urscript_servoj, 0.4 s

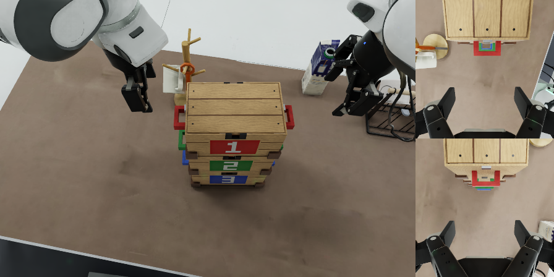R joints -11 3 28 -84 10 90 -82, 534 -186 387, -3 21 -98, 98 18 1, 84. L joints -12 -9 -13 -95 -6 90 57, 472 188 389, 2 -9 -100, -98 -18 -1, 85. Camera 147 0 880, 44 9 -89, 19 -98 -1
servoj([-0.1885, 0.0533, 0.4852, -1.4689, 0.1795, 1.5669, -1.4289]) # right
rq_move(12) # right
servoj([-0.2161, -0.1499, -0.2320, -1.6608, -0.1074, 1.5768, 1.0000]) # left
rq_move(9) # left

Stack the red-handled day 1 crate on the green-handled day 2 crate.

servoj([-0.1856, 0.0637, 0.4873, -1.4606, 0.1842, 1.5651, -1.4271]) # right
rq_move(11) # right
servoj([-0.2171, -0.1703, -0.2298, -1.6853, -0.1211, 1.5859, 1.0028]) # left
rq_move(10) # left
